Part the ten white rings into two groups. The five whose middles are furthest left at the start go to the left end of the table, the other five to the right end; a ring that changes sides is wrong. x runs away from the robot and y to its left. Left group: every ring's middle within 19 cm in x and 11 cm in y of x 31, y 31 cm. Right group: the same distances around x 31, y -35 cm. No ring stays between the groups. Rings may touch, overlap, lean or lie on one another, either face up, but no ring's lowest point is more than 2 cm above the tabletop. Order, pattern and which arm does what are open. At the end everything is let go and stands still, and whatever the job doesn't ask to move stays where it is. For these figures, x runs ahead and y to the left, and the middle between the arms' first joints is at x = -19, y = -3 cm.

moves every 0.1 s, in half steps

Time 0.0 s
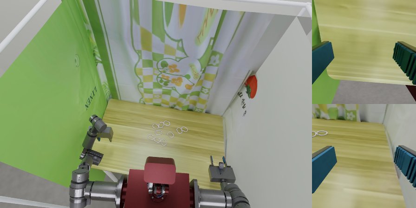C557 R612809342508537593600495493075e596774208 L416810371500600497600500494075e399780335

L507504505502502500500e504502499
L532522513505506497500e513510496
L564540529509512493500e524518492
L591552540513520494500e536524490
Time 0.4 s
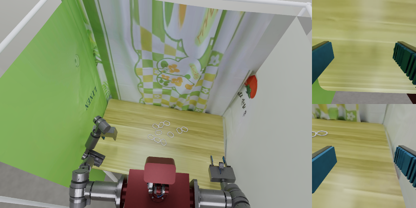C557 R612809342508537593600495494075e597774208 L426814377503600504599498488075e402782334

L614556547519524493500e545528487
L633554551526528490500e550530482
L646550547530534489500e553530476
L654538538532536489500e555528475
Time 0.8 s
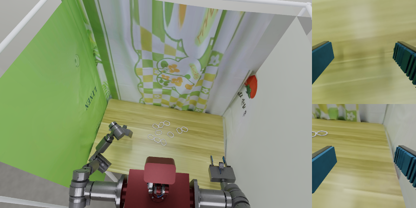C557 R612809342508537593600495494075e597774208 L455824388513596524594496466075e413788330

L656524526532536489500e555524477
L651512519532534489500e551520476
L629502507528530490500e542516479
L601494501522524491500e531510483
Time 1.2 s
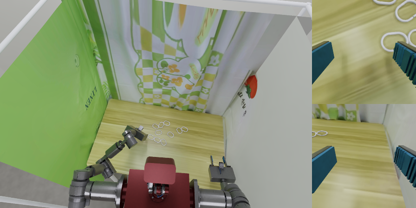C557 R612809342508537593600495494075e597774208 L484824393528587541584499445075e423792326

L563498496511514496500e520506491
L525504496504506499500e509502495
L505506495
L501508494
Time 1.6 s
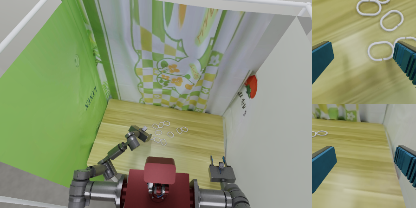C557 R612809342508537593600495494075e597774208 L489823393531585543582500442075e425792325

L503508494
L503508494
L503506494
L503504496
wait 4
L508520503e500500498
L521556508498502502500e501504494
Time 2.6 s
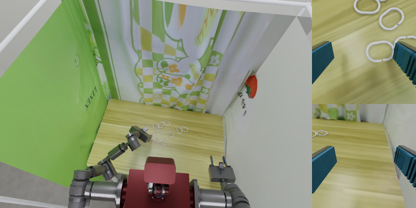C557 R612809342508537593600495494075e597774208 L490826393531585543581500441075e425793324

L521562506e501504492
L510530502e499504496
L502506498
hold
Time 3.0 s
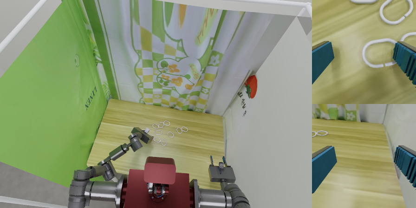C557 R612809342508537593600495494075e597774208 L493834393530586541581500441075e425793323

hold
hold
L500502500500500500460
L500504502500500500460
L502504500500500500471
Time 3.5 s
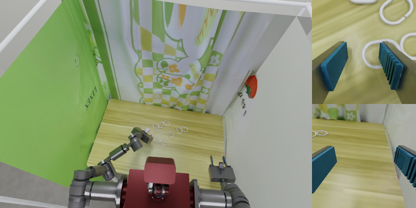C557 R612809342508537593600495494075e597774208 L493834393530586541581500441034e425793323

L502506500500500500483
L502504500500500500493
L500504500
L500504500
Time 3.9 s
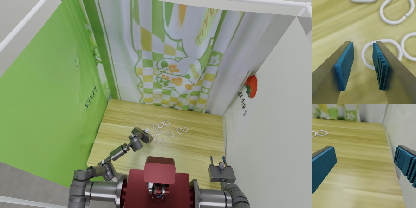C557 R612809342508537593600495494075e597774208 L493835394530586541581500441023e425793323

L502506500
L502506500
L500506500
L500504500
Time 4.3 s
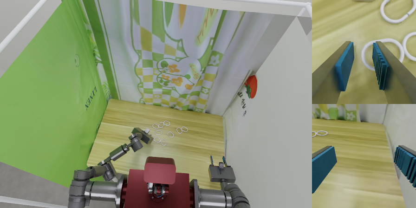C557 R612809342508537593600495494075e597774208 L493836394530586541581500441023e425794323

L498504500
L500506500
L500500500
L500500500
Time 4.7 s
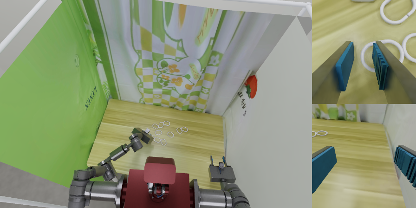C557 R612809342508537593600495494075e597774208 L494836394530586542581500441023e425794323

hold
L500500498
L498498498
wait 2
L500500500500500500493
L500502500500500500493
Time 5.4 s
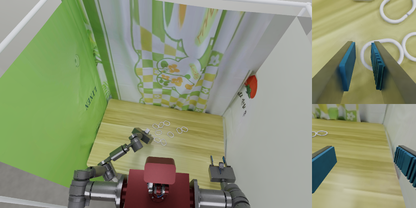C557 R612809342508537593600495494075e597774208 L494836394530586542581500441018e425794323

L500502500500500500481
L500500500500500500483
hold
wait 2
L498482500
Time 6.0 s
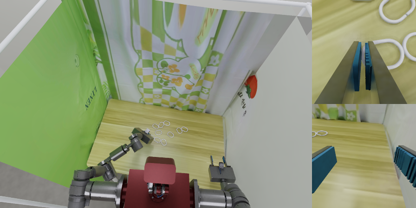C557 R612809342508537593600495494075e597774208 L494836393531586541581500441005e425794323

L496464499
L480450499
L468438499
L480464501
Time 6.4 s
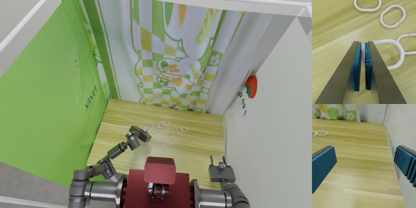C557 R612809342508537593600495494075e597774208 L490826393530586541581500441005e424792326

L496494501
hold
hold
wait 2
L477502506500492498496e496508487
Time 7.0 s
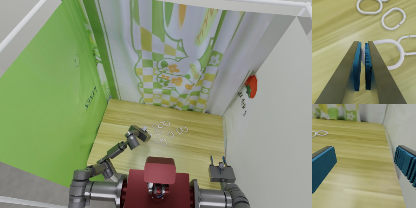C557 R612809342508537593600495494075e597774208 L488825393530586542581500442005e423793324

L416508514501468494496e487530455
L341522516499440494496e481546422
L285534501498426500496e480548403
L279536475497430506496e480540403
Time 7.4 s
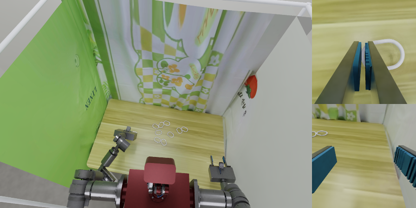C557 R612809342508537593600495494075e597774208 L453830394511585551598498481005e420800310

L345526468497452506496e485524433
L438512482500480502496e495510471
L490502496
hold
